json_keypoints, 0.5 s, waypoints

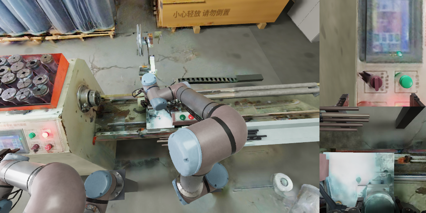R 450 14 247, 0 -1 -100, 0 100 -1, 46. L 142 669 385, 70 0 -71, 71 0 70, 88. Camera -48 -7 1149, 49 -3 -87, -7 -100 0
{"right": {"points": [449.8, 14.5, 367.1, 450.2, -19.2, 247.3, 450.1, 46.9, 246.9]}, "left": {"points": [57.9, 669.4, 470.2, 180.7, 669.3, 422.9, 104.3, 668.8, 347.1]}}

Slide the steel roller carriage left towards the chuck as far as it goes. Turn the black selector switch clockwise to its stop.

{"right": {"points": [449.5, 58.4, 367.1, 449.7, 45.4, 247.1, 449.6, 71.3, 247.1]}, "left": {"points": [57.8, 669.5, 470.4, 180.6, 669.4, 423.1, 104.2, 668.9, 347.3]}}
